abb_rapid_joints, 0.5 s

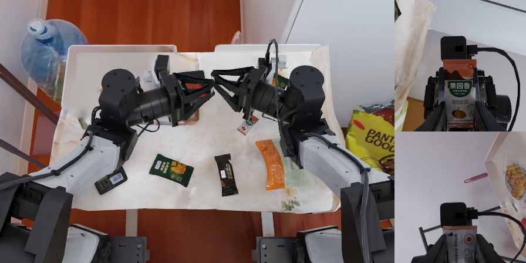R joints 11 85 33 40 -50 95, 342 -34 187, 47 87 -14, -28 0 -96, 24. L joints -18 86 34 42 50 -97, 316 -12 194, 35 -93 -12, 28 -1 96, 25. Camera 1 1 864, 32 1 -95, 0 -100 -1
T_ROB_R: MoveAbsJ [10.7,85.2,32.7,40.1,-50.4,94.8], vmax, fine, tool0;
T_ROB_R: g_MoveTo 24.0;
T_ROB_L: MoveAbsJ [-18.2,85.6,33.6,41.5,50.4,-96.9], vmax, fine, tool0;
T_ROB_L: g_MoveTo 24.6;

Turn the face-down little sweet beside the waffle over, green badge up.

T_ROB_R: g_MoveTo 53.8;
T_ROB_L: g_MoveTo 19.4;
